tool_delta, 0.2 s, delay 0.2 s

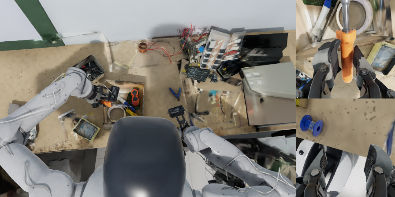R 150 1188 234, -27 89 37, 93 13 35, 65. L -199 1161 352, 35 93 -6, -18 1 -98, 19. Camera 1306, 1 95 31, 100 -1 0

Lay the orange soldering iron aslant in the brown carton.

R500500500500500500501 L540450517479494559481
